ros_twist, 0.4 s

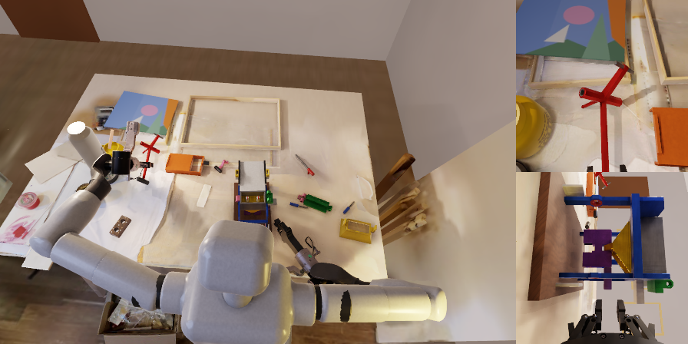R 325 -108 71, 79 61 0, 0 0 100, 18. L 553 465 74, 58 8 -81, 7 -100 -5, 34. Camera -195 -36 1152, 57 1 -82, 6 -100 3

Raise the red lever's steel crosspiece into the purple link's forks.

right_twist: {linear: {x: 0.000, y: 0.000, z: 0.000}, angular: {x: 0.00, y: 0.00, z: 0.00}}
right_gripper: {position: 0.018}
left_twist: {linear: {x: 0.034, y: 0.004, z: -0.046}, angular: {x: -0.01, y: 0.01, z: -0.02}}
left_gripper: {position: 0.034}
